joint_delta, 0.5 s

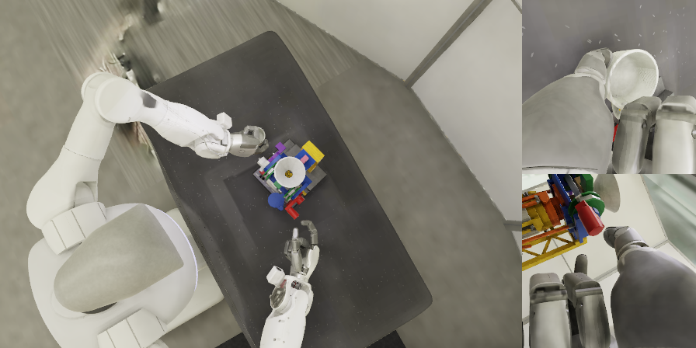R joints 81 -63 -19 98 12 7 19, 486 -127 245, 14 92 36, -70 -16 70, 34, tips -49 -76 196, -46 -116 195, -23 -77 97, -4 -81 91, 15 -88 82. L joints 111 -36 -61 95 -140 0 -24, 534 215 80, 66 37 -65, 53 -85 6, 53, tips -49 67 200, -49 133 199, -21 75 100, -1 76 94, 18 83 84. Camera 385 -87 1322, 8 14 -99, 87 -50 0

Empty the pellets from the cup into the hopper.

R500500500500500500500502t500500500i500501500 L449547476452517473454457i500500500
